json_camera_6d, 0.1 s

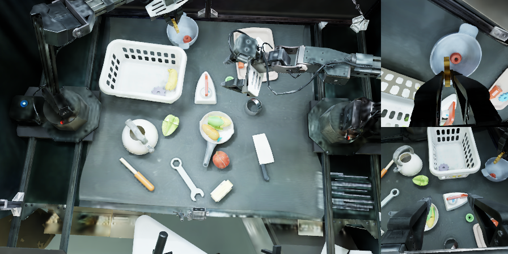R 98 -151 806, -74 1 67, 21 -95 25, 59. L -58 -369 1020, 9 21 97, 89 -45 1, 9. Camera 1003, 0 -26 -97
{"right": {"position": [0.098, -0.151, 0.806], "rotation": [-0.637, -0.324, -0.699, 0.210, -0.946, 0.247], "gripper": 0.059}, "left": {"position": [-0.058, -0.369, 1.020], "rotation": [-0.441, -0.869, 0.224, 0.893, -0.449, 0.014], "gripper": 0.009}}

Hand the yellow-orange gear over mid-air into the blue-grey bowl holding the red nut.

{"right": {"position": [0.098, -0.150, 0.806], "rotation": [-0.639, -0.323, -0.698, 0.209, -0.946, 0.247], "gripper": 0.060}, "left": {"position": [-0.056, -0.367, 1.025], "rotation": [-0.443, -0.868, 0.225, 0.892, -0.451, 0.018], "gripper": 0.000}}
